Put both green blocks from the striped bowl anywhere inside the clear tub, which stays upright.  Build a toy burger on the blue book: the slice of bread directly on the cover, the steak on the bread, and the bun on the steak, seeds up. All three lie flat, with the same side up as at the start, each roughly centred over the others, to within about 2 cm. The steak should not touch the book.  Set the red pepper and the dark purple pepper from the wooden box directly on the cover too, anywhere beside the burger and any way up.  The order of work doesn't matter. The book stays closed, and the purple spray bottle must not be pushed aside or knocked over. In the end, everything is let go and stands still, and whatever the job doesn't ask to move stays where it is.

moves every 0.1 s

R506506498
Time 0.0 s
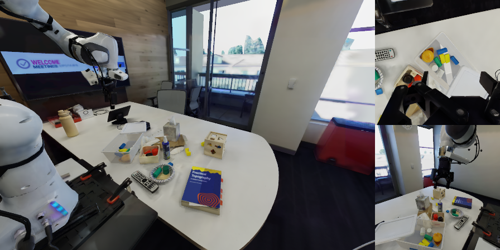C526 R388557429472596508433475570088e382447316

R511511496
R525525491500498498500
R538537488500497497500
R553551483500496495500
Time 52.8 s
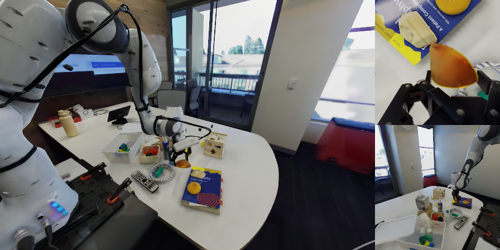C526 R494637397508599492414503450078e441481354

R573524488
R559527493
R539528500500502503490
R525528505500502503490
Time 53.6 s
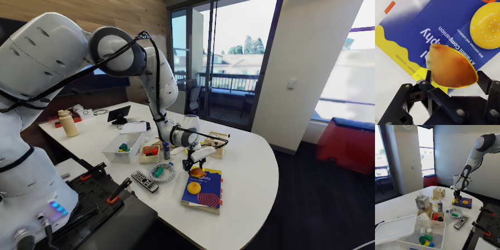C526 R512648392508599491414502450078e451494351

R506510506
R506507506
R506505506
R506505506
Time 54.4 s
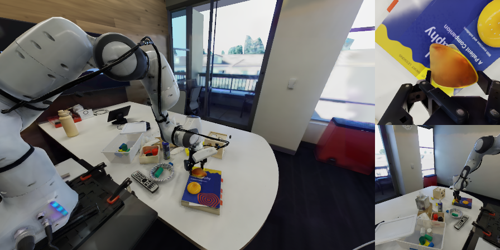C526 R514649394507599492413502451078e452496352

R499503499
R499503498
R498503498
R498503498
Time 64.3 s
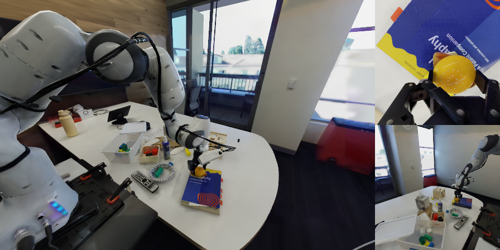C526 R517646391499600500413499451072e456496343

R499499501500500500510
R499499501500500500510
hold
hold
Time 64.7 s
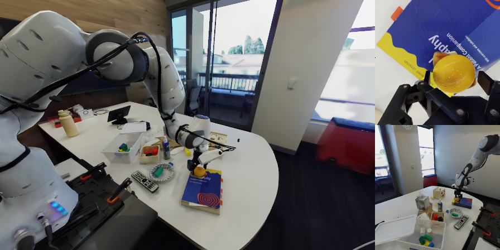C526 R517646391499600500413499451082e456495343

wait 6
R500492500
R500485500
R500469499
R499456498
R496440497499501500500
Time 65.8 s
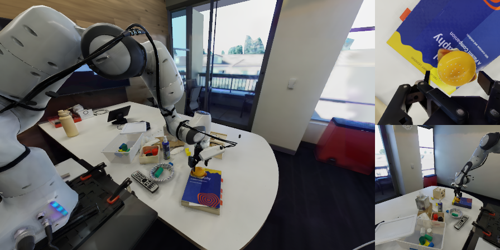C526 R519639393500600500413500451082e454491342

R493431495
R485433495498501500500
R478439496
R467454500498501500500
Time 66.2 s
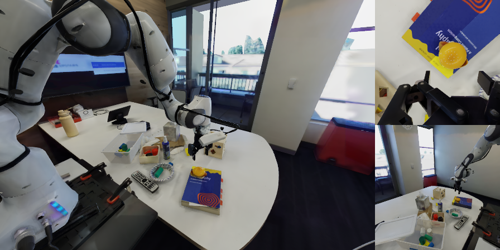C526 R518621395501600499412500452082e447480341

R459465504498502500500
R448479510497503500500
R441488514496503500500
R429494521496504499478
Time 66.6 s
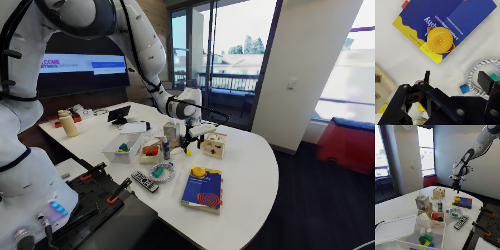C526 R505615400500600497412499453081e439472342

R421496526495504498478
R416496529495504496481
R416496530495504495491
R418496529495504494500
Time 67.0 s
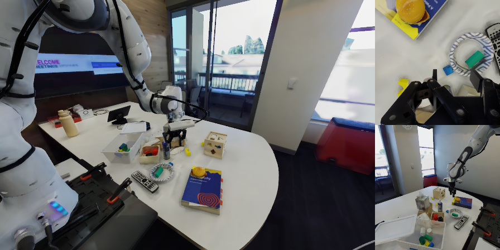C526 R479615412499600491410495457060e430468349

R420496529495504493500
R423497528495504493500
R424497528496504494500
R431498525496503494500
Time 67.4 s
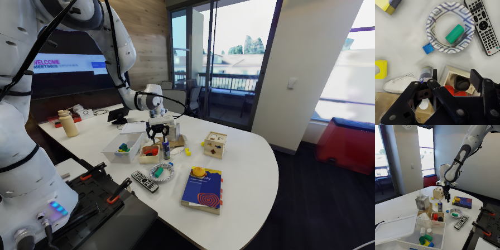C526 R453615424502599487408496460060e420466356

R437498523496503495500
R449503518496502495500
R458509515497502495500
R471520512498502496500
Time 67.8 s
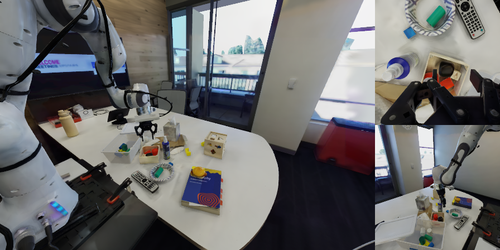C526 R434616431504599484407498462060e414466362

R479532510498502496500
R489547508498501497500
R497558508
R503559509
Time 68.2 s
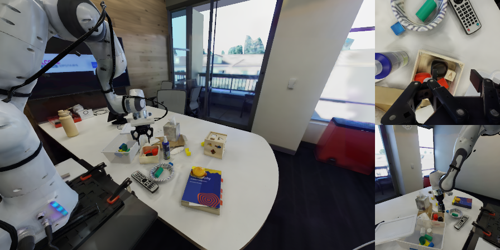C526 R428625431505598481407497463060e414472368

R506556508
R507544508
R507533509502500498500
R507522509502500498500
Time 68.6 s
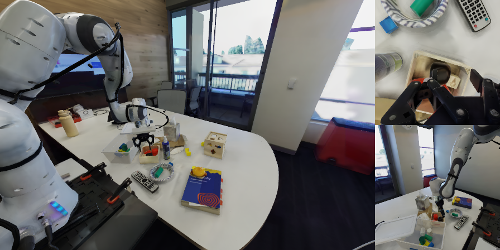C526 R428637431504598480407496464060e417479375

R507515509503499497500
R506510508503499497500
R505508506502499497500
R505506505502499498500
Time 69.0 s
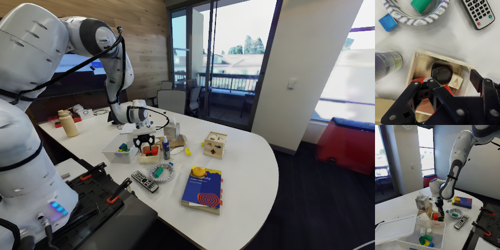C526 R428639432504598481407497464060e417481376

R505506505502499498500
R505506505502499498500
R505506504502499498500
R504506503
R502505502
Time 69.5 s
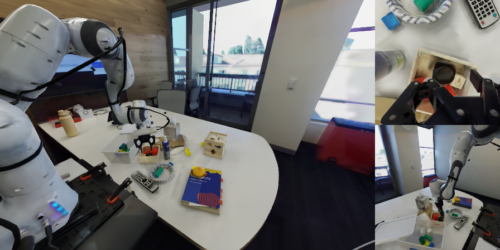C526 R429640433506598482407499463060e417482376

R501503502
hold
hold
hold
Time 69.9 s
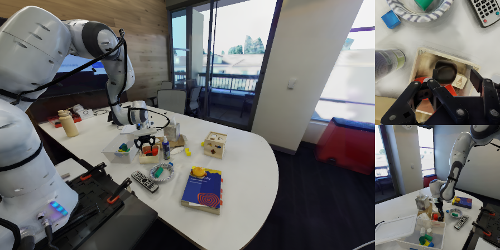C526 R429641434506598483407499463060e418483377

hold
R500498499
R500499498
R500498499
R500498499
R500498499
R500498499
R500498499
R500498499
R500498499
R500498499
R500498499
R500499499
R500499498
R499499498
R499499498
R501505503506504501500
R502510509512509501500
R503519510513509502500
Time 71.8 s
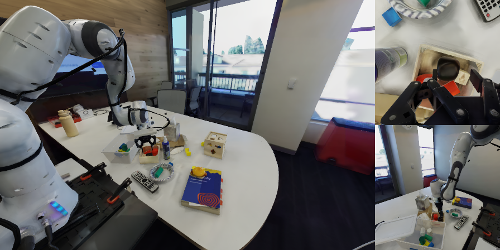C526 R430641436506599489406502467060e418483377

R502528507511508502500
R500529504507505502500
R498527503504502501500
R498523504
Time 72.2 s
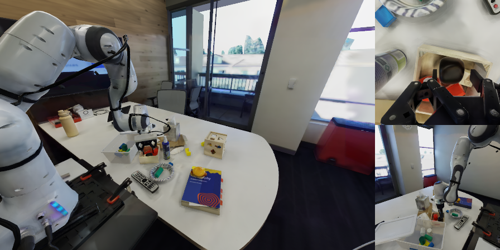C526 R431647435504600495404502472060e419486378

R498519506
R500517508
R501517508
R501517508
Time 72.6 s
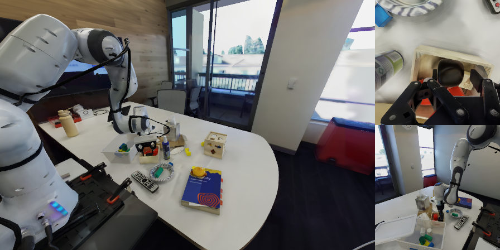C526 R430649435504600495404502472060e419488380

R502518508
R501516508
R501513508
R501511507
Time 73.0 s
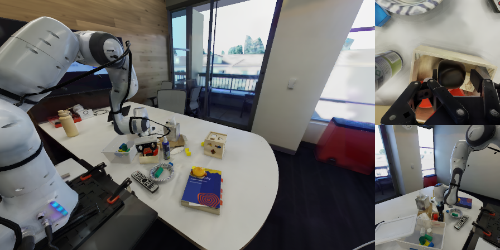C526 R430651435504600495404502472060e419489380

R501510507
R501510507
R501509507
R501509506502500500460
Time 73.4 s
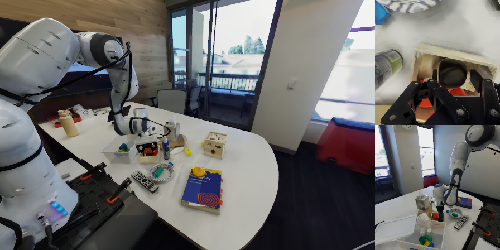C526 R431652436504600496404502472059e420490381

R501507504501500500460
R501504502501500500460
R500502501500501500460
R500502500500501500460
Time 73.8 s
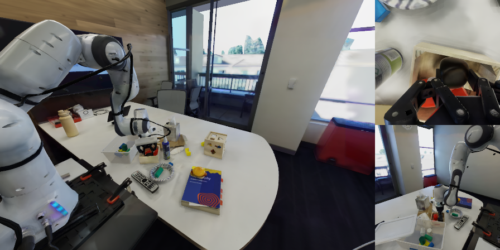C526 R431653437504600496404503472050e420491381

R500502500500500500460
R500502500
R500502500
R500502500
R500502500
R500497500
R500492500
R499484500
R499476499
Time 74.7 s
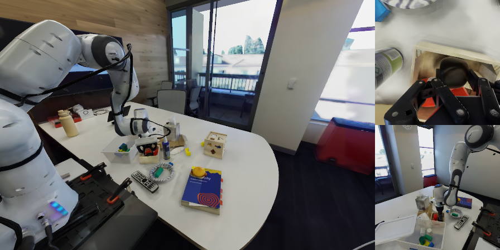C526 R431652437504600497404503472050e420491381

R498460498
R497444497
R498432491
R500425484
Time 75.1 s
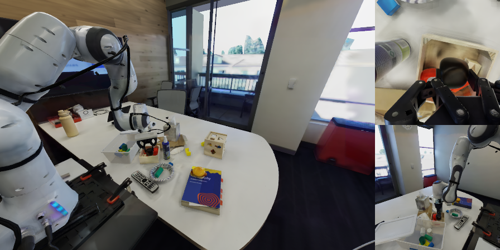C526 R432643441505600499404505472050e419485378

R504428475497500502490
R507434469497500502490
R512445462497499502490
R515454458497499502490
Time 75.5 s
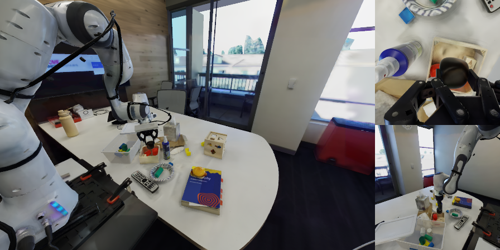C526 R436627438506600499404506473050e418474368

R520465453496499502490
R524473451496499503490
R531483447497499503490
R535490444497499503490
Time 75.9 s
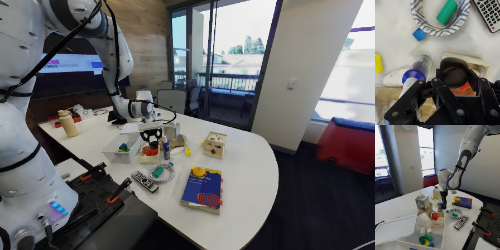C526 R445623430506600498404505474050e420469362

R544498438498498502490
R551502434
R558505432
R561507431
